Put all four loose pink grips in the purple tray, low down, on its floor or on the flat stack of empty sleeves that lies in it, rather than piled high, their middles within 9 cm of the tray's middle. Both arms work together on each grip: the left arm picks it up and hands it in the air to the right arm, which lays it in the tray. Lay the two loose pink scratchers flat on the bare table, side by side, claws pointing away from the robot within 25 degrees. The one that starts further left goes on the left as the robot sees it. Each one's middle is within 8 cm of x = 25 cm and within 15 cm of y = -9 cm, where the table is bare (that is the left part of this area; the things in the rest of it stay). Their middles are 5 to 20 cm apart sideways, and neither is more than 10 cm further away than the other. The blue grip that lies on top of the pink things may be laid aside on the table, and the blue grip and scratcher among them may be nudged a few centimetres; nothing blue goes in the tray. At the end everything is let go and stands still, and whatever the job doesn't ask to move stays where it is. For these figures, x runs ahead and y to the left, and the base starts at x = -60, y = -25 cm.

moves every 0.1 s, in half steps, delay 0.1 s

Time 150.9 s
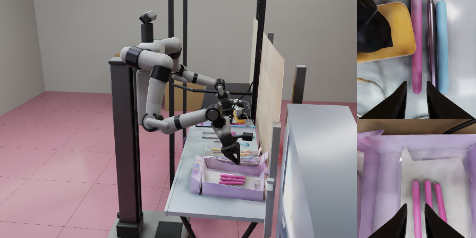C521 R562683604545589490476501403021e468645631 L581705789530595494481499402023e494621786

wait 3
L502500500
L502504500
L502508500
L504510498
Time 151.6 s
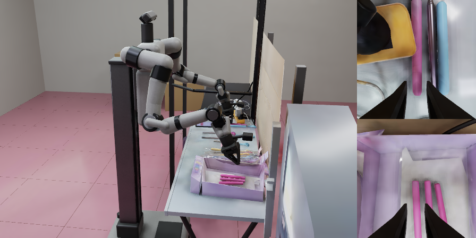C521 R562683604545589490476501403021e468645631 L582706789530595494481499402023e494621786

L504510498
L506510497
L504506500
L502504500
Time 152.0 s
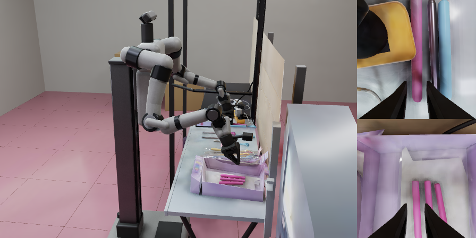C521 R562683604545589490476501403021e468645631 L582708789530595494481499402023e496621784

hold
hold
hold
hold
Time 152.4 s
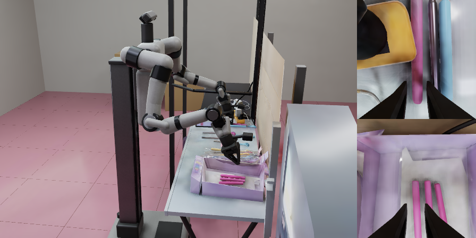C521 R562683604545589490476501403021e468645631 L582709789530595493481499402023e496621784

L500500498500500500495
L500500498500500500495
L500498500500500500492
L500498500502500500495
L500500500502500500494
